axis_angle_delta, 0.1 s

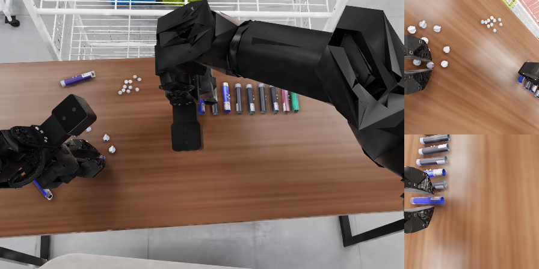R 516 -69 63, 16 -20 -97, 3 98 -20, 19. L 404 135 64, 26 -40 -88, -84 -55 0, 13. Camera 145 -10 901, 34 -6 -94, -6 -100 5

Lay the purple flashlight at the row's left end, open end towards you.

right position: -0.1 -0.1 1.4; rotation: -0.12 -0.81 -0.57 0.3; gripper: 1.8
left position: -0.1 0.3 1.5; rotation: 0.19 0.98 0.11 0.1; gripper: 1.6
